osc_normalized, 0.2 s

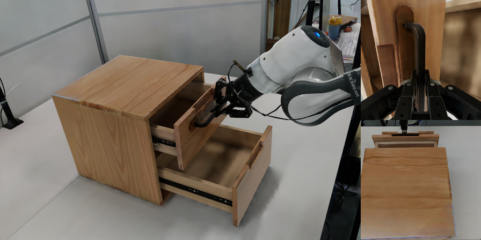R 536 34 273, 71 6 -71, -70 -5 -71, 14. Camera 128 733 765, 52 -67 -53, -82 -56 -9

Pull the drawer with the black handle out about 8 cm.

[0.000, 0.000, 0.000, 0.000, 0.000, 0.000, 0.18]
